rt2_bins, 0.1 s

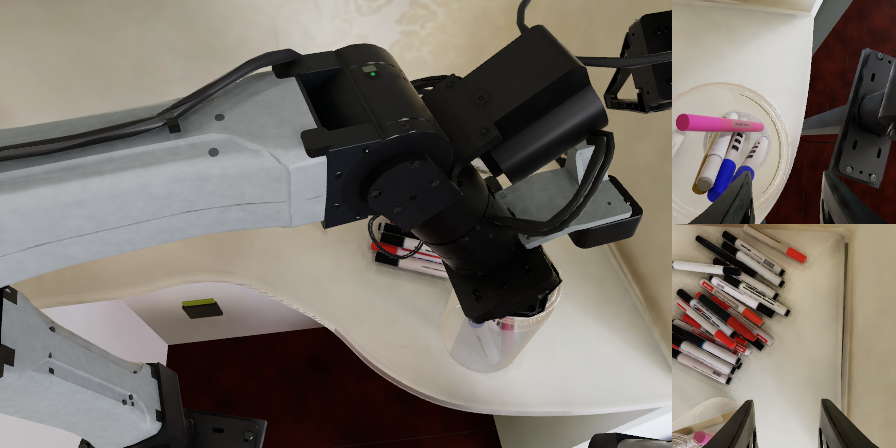R 316 -205 294, 46 17 -87, 34 -94 -1, 32. L 142 -116 224, 6 -55 -83, -93 -32 15, 35. Camera -57 -6 600, 54 13 -83, 15 -99 -6

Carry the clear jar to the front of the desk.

0 128 128 128 128 128 128 172 128 128 128 127 127 128 162
